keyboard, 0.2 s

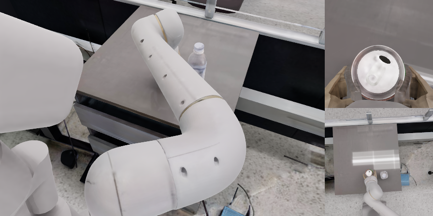R 12 560 664, 9 83 55, 99 -1 -15, 76. Camera 641, 0 78 63, 100 0 0

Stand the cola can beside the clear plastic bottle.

> d4 s8 e1 x41
